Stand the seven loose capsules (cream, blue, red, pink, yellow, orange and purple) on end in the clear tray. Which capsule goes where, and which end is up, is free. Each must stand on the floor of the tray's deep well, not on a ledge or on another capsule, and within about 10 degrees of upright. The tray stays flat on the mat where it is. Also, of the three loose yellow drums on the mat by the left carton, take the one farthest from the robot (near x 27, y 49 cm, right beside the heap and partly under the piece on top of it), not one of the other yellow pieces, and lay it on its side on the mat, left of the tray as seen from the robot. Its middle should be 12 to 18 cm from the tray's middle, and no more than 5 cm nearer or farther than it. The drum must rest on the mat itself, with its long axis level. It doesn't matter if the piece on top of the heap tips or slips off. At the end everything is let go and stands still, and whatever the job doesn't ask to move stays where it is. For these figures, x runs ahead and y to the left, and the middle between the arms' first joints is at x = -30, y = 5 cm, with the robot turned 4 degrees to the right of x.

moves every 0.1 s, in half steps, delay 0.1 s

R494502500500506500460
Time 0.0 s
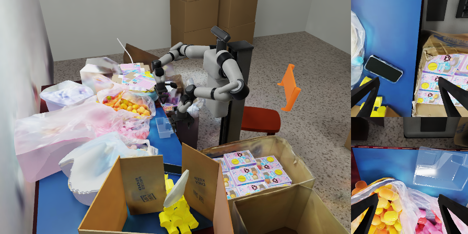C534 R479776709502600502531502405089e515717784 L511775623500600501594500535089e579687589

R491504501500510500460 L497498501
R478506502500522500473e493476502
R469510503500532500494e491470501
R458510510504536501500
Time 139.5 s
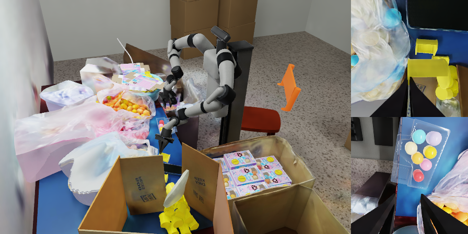C534 R489780692499600499409499460036e502703769 L481788588471580448594514470002e563696592

L508498543501512496499
L512500560503518492499
L516502578503522491499
L509498546502512494499
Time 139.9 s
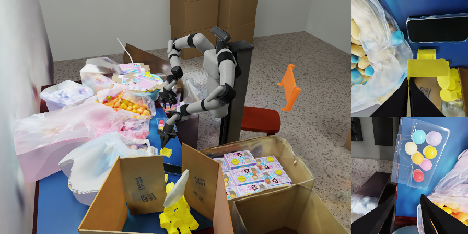C534 R489780692499600499409499460036e502703769 L483788598470582452591511461002e564694592

L508500548502512494499
L511504564503516492499
L514510584505522491499
L508506554504514495499
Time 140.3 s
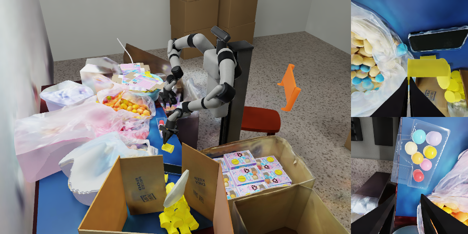C534 R489780692499600499409499460036e502703769 L486788609469585456588507453002e563694593

L509512546501512496499
L511522557500514494499
L517530576503518491499
L508516554504512495499
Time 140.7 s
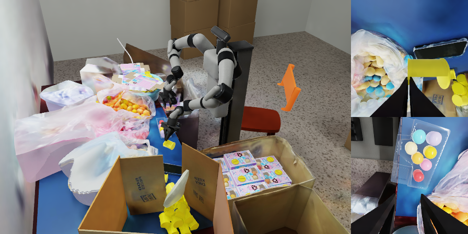C534 R489780692499600499409499460036e502703769 L487790619468586460583505445002e560695594

L514524550504510495499
L519532558503514492499
L523540577503518491499
L514526550502510494499
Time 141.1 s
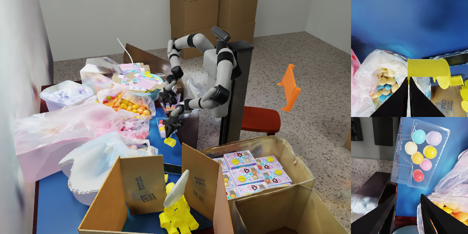C534 R489780692499600499409499460036e502703769 L489794630468588465578504438002e556699595

L512526549502510494499
L515532557502512494499
L523538570505516493499
L517526547504510495499
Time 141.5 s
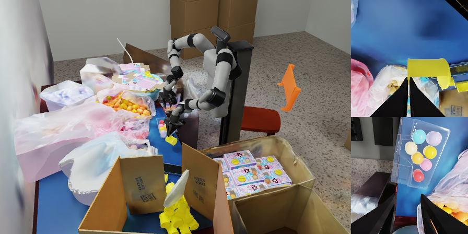C534 R489780692499600499409499460036e502703769 L491799640468589468573502432002e552703598

L510526531501506496499
L507532528500506496499
L511534534501506496499
L512524526501504496499
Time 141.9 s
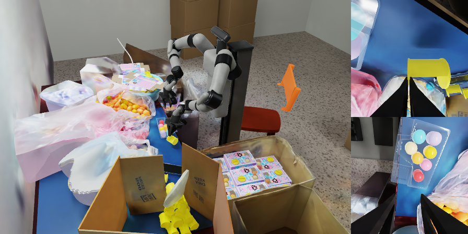C534 R489780692499600499409499460036e502703769 L492804646468590471570501429002e549708600

L510522514
L505524508
L505524508
L505520510
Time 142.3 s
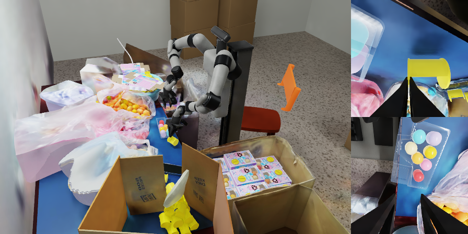C534 R489780692499600499409499460036e502703769 L493808648469591471570500428002e548711601

L505516510
L504514508
L504514508
L504514508
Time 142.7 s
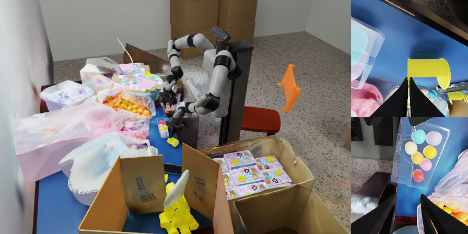C534 R489780692499600499409499460036e502703769 L493810649470591471570500428002e548713602

L503514510
L503512510
L504508508
L504504508
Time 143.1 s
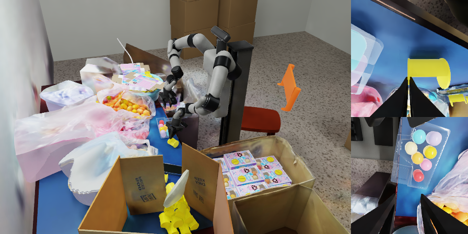C534 R489780692499600499409499460036e502703769 L493812649470591471570500428002e547714603

L504504508
L504504508
L504504506
L503504503
hold
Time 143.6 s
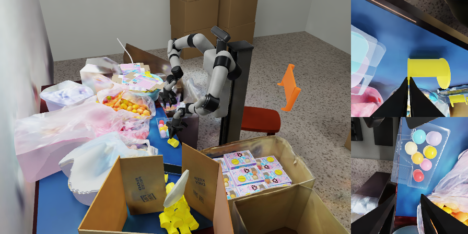C534 R489780692499600499409499460036e502703769 L494812650470591471569500428002e547714603

hold
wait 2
L500500500500500500519
L500500500500500500519
L500500500500500500513
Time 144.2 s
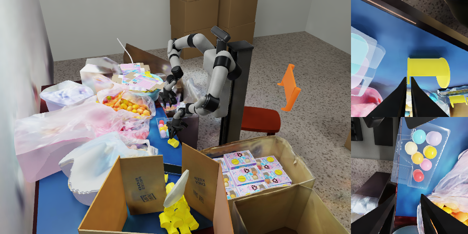C534 R489780692499600499409499460036e502703769 L494812650470591471569500428013e547714603

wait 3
L501494503
L503488503
L508474507500504500500
L511464506500506500500
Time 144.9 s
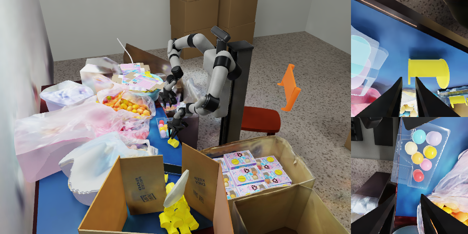C534 R489780692499600499409499460036e502703769 L495811652470591473569501427019e547714603

L502460494497516501500
L499464485496526500500
L498468482497534501500
L495468483497536501500
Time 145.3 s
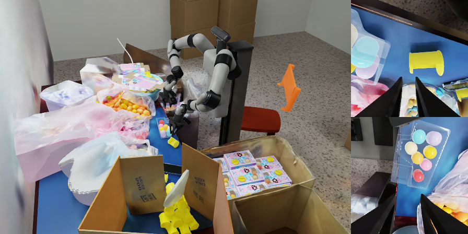C534 R489780692499600499409499460036e502703769 L496805653466591478557501418019e549707601

L494468481497536501500
L495466483499538502500
L496466482497538501500
L496466482497536501500
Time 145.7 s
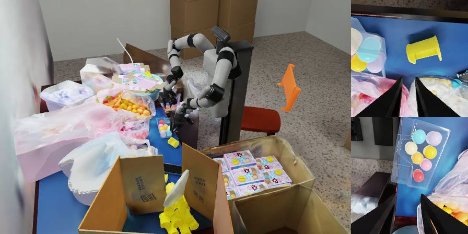C534 R489780692499600499409499460036e502703769 L496800652461591488533502406019e551697598

L495466485497536501500
L497468486497536501500
L497476486497526501500
L497482486497516501500
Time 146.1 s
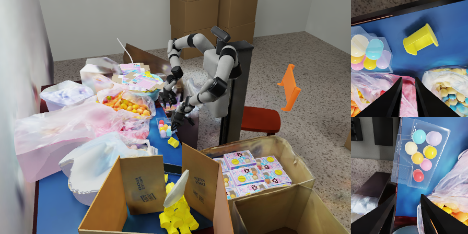C534 R489780692499600499409499460036e502703769 L496794651459591499508502400019e554688598

L498490489497508501500
L498494489
L499496491
L499498491
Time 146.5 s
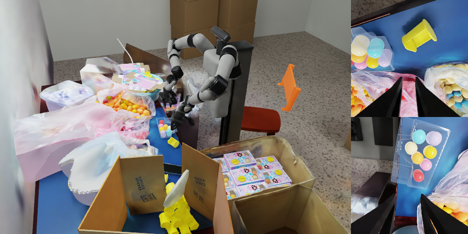C534 R489780692499600499409499460036e502703769 L495793650458591501502502400019e554686598

L499498491
L499496491
L498498493
hold
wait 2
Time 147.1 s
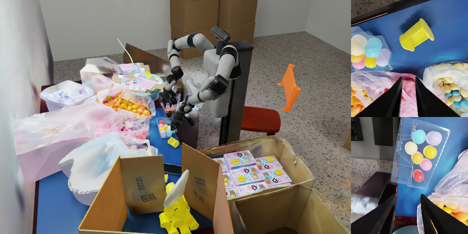C534 R489780692499600499409499460036e502703769 L495793649458591500502501400019e554685598

R501500503 L493502506502498494492
R502500505 L487504512502496490492
R504500506 L469506531502492482490
R507500509 L460510551503492474492
R509500510e504478506 L456516561505490468495
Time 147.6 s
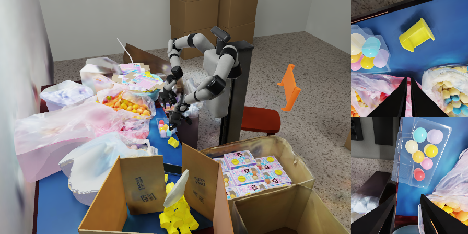C534 R489780693499600500408499460036e502702769 L492794650468595498507500400003e550687600

R509500512e506474507 L461518560505490468500
R498496510 L477512545505496481500
R492494510 L483514541504496482500
R501496509 L484518539503494480500
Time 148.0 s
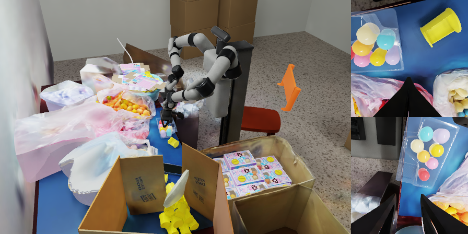C534 R491781695500600500409500460036e503699770 L484796658485599499513501401000e539693606

R504496508 L475516538502494484500
R504498506e502476501 L487514540505498487500
R503498503e501474498 L493518530503498491500
R492494504 L497518520503498492500
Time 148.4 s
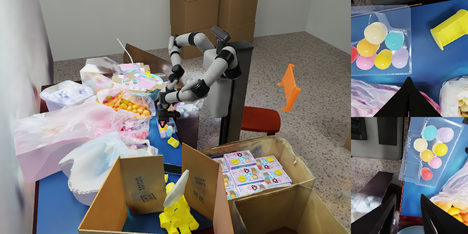C534 R493781697501600500409501459036e504697771 L481800662495600499517500401000e533698611

R491494501 L499514521502498494500
R497498501 L497510520
R497498501 L498508518
R497498501e500478496 L496506516503500497500
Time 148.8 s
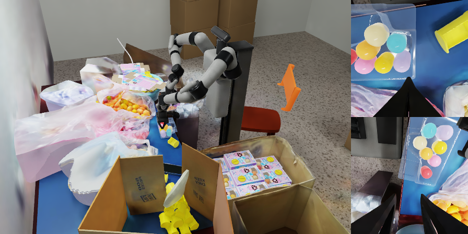C534 R492781698500600500409500460036e504695771 L480803664498600499517499402000e531701613

R499498502e498474493 L497508514
R490496503 L498508516501498496500
R496496499 L500508517
L499502515
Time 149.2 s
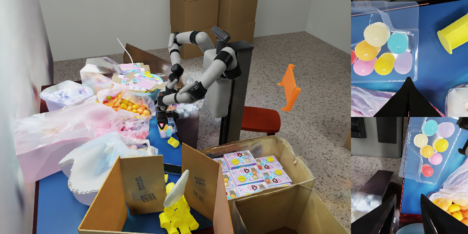C534 R492781699500600500408500460036e504692771 L480804665500600499518499402000e530702615

L500500511
L500500511
L500500511
L500500511
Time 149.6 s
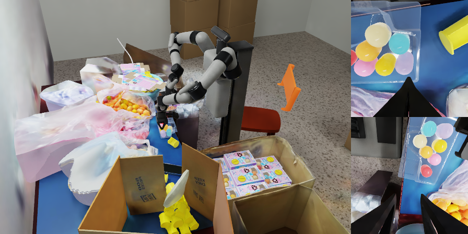C534 R492780698499600500409499460036e504692771 L480805665500600499518499402000e530703615

L499498508
L500498504
hold
hold
